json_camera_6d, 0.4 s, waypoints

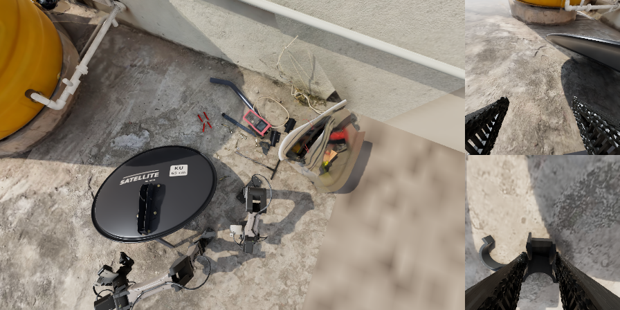R 67 468 1219, -16 17 97, -4 -99 16, 46. L -582 529 929, -59 -49 65, 69 -72 8, 94. Camera 1301, 0 -17 -99
{"right": {"position": [0.067, 0.468, 1.219], "rotation": [-0.986, 0.017, -0.166, -0.044, -0.986, 0.161], "gripper": 0.046}, "left": {"position": [-0.582, 0.529, 0.929], "rotation": [-0.427, -0.491, -0.760, 0.688, -0.722, 0.080], "gripper": 0.094}}

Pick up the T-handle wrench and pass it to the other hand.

{"right": {"position": [0.061, 0.457, 1.181], "rotation": [-0.984, 0.014, -0.180, -0.045, -0.985, 0.168], "gripper": 0.046}, "left": {"position": [-0.582, 0.529, 0.929], "rotation": [-0.425, -0.491, -0.760, 0.688, -0.721, 0.081], "gripper": 0.094}}
